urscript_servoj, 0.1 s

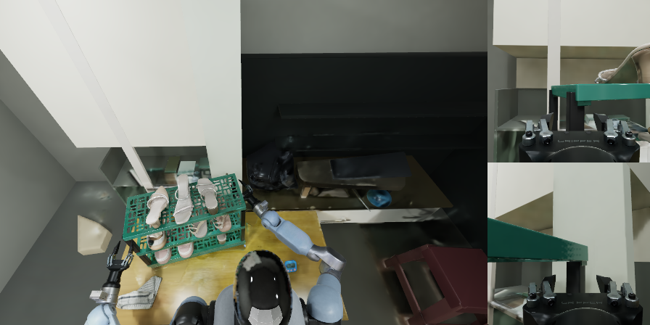R joints -15 63 -31 83 49 13 4, 682 78 401, 73 65 19, 67 -75 0, 62. L joints 105 -63 -89 -100 -56 -4 43, 334 606 398, 99 -2 10, -2 -100 0, 61. Camera -99 44 1394, 69 -2 -72, -2 -100 0
servoj([-0.2538, 1.1028, -0.5379, 1.4403, 0.8603, 0.2316, 0.0783]) # right
rq_move(102) # right
servoj([1.8242, -1.0956, -1.5462, -1.7470, -0.9790, -0.0683, 0.7464]) # left
rq_move(105) # left

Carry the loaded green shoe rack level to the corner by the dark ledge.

servoj([-0.2330, 1.1319, -0.5382, 1.4036, 0.8626, 0.2267, 0.0709]) # right
rq_move(124) # right
servoj([1.8045, -1.0724, -1.5279, -1.7460, -0.9740, -0.0593, 0.7269]) # left
rq_move(123) # left
